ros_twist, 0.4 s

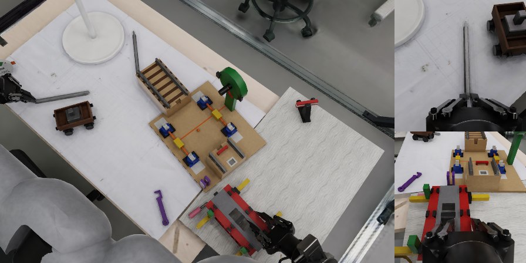R 294 13 53, 11 76 -64, 99 -15 0, 30. L 154 754 14, 33 -27 -91, -63 -78 0, 6. Camera 91 35 1016, 29 24 -93, 64 -77 0

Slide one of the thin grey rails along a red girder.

right_twist: {linear: {x: 0.000, y: 0.000, z: 0.000}, angular: {x: 0.00, y: 0.00, z: 0.00}}
right_gripper: {position: 0.019}
left_twist: {linear: {x: 0.000, y: -0.003, z: 0.028}, angular: {x: 0.00, y: 0.01, z: 0.00}}
left_gripper: {position: 0.000}
